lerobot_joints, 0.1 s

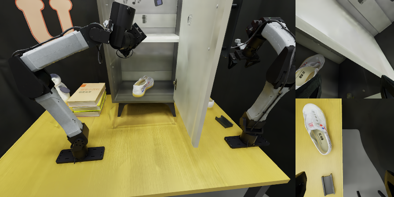R joints -13 77 98 -83 -5 -12, 274 -446 306, 48 -2 -88, 0 -100 2, 98. L joints -80 73 93 -38 -61 -59, 197 132 460, 94 -30 -15, -13 -73 67, 74. Camera -475 141 550, 87 -8 -49, -10 -100 -1
{"right_j1.pos": -13.0, "right_j2.pos": 76.5, "right_j3.pos": 98.2, "right_j4.pos": -83.4, "right_j5.pos": -5.1, "right_j6.pos": -11.7, "right_grip.pos": 100, "left_j1.pos": -80.1, "left_j2.pos": 72.6, "left_j3.pos": 92.7, "left_j4.pos": -38.0, "left_j5.pos": -61.3, "left_j6.pos": -58.6, "left_grip.pos": 75}

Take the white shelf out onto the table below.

{"right_j1.pos": -13.0, "right_j2.pos": 76.5, "right_j3.pos": 98.2, "right_j4.pos": -83.4, "right_j5.pos": -5.1, "right_j6.pos": -11.7, "right_grip.pos": 100, "left_j1.pos": -81.1, "left_j2.pos": 75.5, "left_j3.pos": 91.1, "left_j4.pos": -32.7, "left_j5.pos": -65.9, "left_j6.pos": -70.4, "left_grip.pos": 70}
